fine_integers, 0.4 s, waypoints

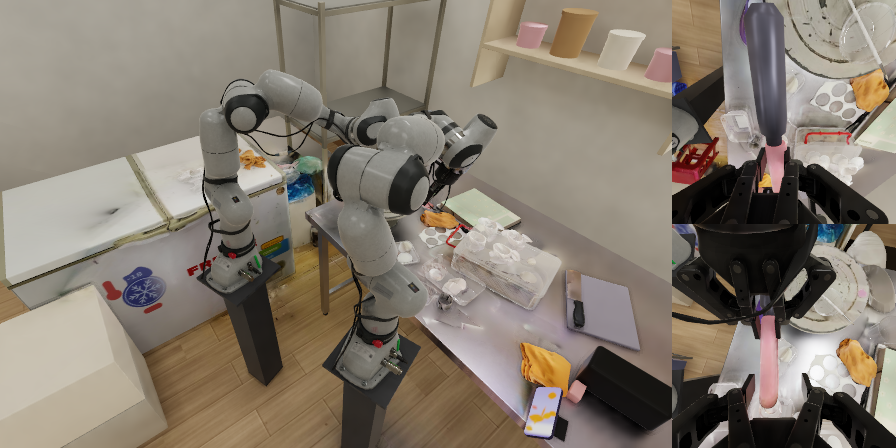R 431 -242 301, 2 36 -93, 100 -8 -1, 60. L 422 -170 290, -4 -42 -90, 100 -9 0, 25. Camera -587 -560 1066, 62 43 -66, 58 -82 0
43146,-24173,30071,-21070,-19407,-3839,6049,42204,-16953,28957,20745,18954,-4657,2544

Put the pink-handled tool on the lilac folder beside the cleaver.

42151,-24007,27645,-21231,-19392,-3661,6019,42175,-16979,28957,20749,18952,-4650,0
